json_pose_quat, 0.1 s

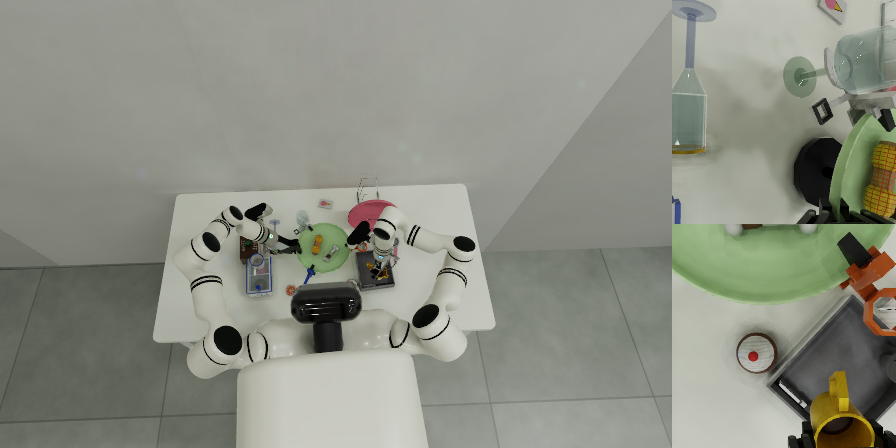R 306 -192 103, -5 -2 -100, 73 -68 -2, 49. L 405 88 114, 0 -55 -84, 1 -84 55, 6. Camera -187 -10 1438, 46 -3 -89, -9 -100 -1
{"right": {"position": [0.306, -0.192, 0.103], "rotation": [0.002, -0.916, -0.401, 0.025], "gripper": 0.049}, "left": {"position": [0.405, 0.088, 0.114], "rotation": [0.286, 0.958, 0.003, 0.001], "gripper": 0.006}}

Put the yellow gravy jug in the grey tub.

{"right": {"position": [0.329, -0.211, 0.099], "rotation": [-0.024, -0.934, -0.349, 0.072], "gripper": 0.008}, "left": {"gripper": 0.000}}
